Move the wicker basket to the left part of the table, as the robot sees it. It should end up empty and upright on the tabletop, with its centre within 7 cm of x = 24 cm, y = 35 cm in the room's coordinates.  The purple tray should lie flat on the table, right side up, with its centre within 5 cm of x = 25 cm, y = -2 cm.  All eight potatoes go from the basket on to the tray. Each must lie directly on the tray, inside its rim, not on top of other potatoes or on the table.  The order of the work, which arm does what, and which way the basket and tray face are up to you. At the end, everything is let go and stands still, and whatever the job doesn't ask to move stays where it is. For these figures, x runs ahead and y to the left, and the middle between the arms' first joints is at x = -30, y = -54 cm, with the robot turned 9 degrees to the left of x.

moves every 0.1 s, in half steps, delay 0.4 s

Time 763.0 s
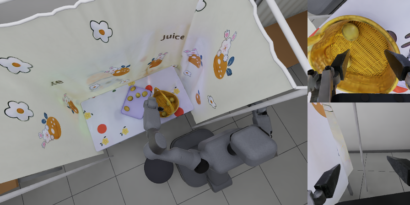C576 R646810371439526575577500563089e718821232 L506844316522598504403521515064e496712242

L498502497
hold
hold
hold
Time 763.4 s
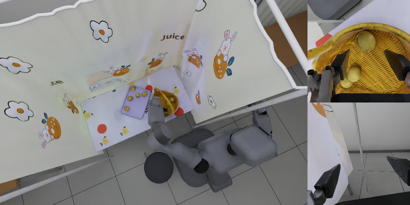C576 R646810371439526575577500563089e718821232 L515850312526597497404526510064e501712252

L509530499
L518562499502498503500
L520570495e525516557
L524560490e535510563
L508532490497502502460
L499510491498500501460
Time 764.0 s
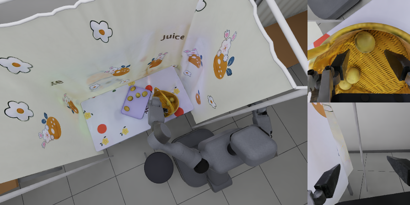C576 R646810371439526575577500563089e718821232 L515854313525597498404525509064e502713254

L497498499500500500460
L500498500500500500460e517492513
L500500500500500500460e518492515
L497500499500500500460
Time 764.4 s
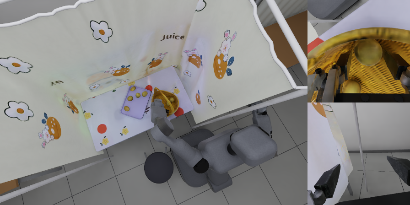C576 R646810371439526575577500563089e718821232 L518864312524597497404524510050e505715263

hold
hold
hold
hold
